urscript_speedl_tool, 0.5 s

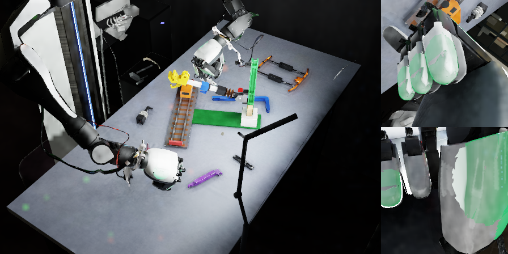R -80 1021 846, 16 70 69, -97 0 23, 37, tips 34 102 73, 35 41 79, 22 75 8, 38 73 -4, 53 71 -16. L 70 1018 1302, -14 97 22, -82 1 -57, 33, tips 26 -102 79, 26 -43 82, 19 -74 16, 36 -73 4, 52 -73 -7. Camera 1044, 0 70 71, 100 0 0

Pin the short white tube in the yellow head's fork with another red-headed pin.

speedl(in_tool([0.008, 0.000, 0.021, 0.00, 0.00, 0.00]), a=5) # right
rq_move(165) # right
set_thumb([0.000, 0.000, 0.000]) # right
set_index([0.000, 0.000, 0.000]) # right
set_middle([0.000, 0.000, 0.000]) # right
set_ring([0.000, 0.000, 0.000]) # right
set_little([0.000, 0.000, 0.000]) # right
speedl(in_tool([0.003, 0.001, 0.021, -0.02, 0.01, -0.01]), a=5) # left
rq_move(174) # left
set_thumb([0.000, 0.000, 0.000]) # left
set_index([0.000, 0.000, 0.000]) # left
set_middle([0.000, 0.000, 0.000]) # left
set_ring([0.000, 0.000, 0.000]) # left
set_little([0.000, 0.000, 0.000]) # left
